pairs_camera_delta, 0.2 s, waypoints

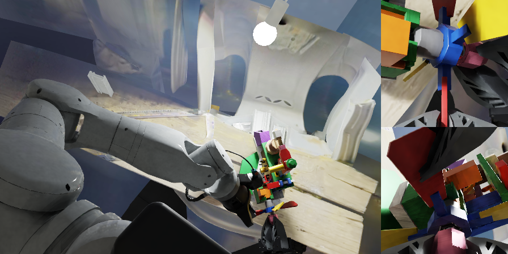R 217 245 844, 2 -91 40, 41 -36 -84, 23. L 158 224 840, 51 56 65, 26 62 -74, 3. Camera 972, 0 -33 -94

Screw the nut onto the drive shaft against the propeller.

R: position x=+0 y=-1 z=+0 rotation rx=-3.5 ry=-15.2 rz=+4.9 grip=-23 | L: position x=+0 y=+0 z=+0 grip=-3
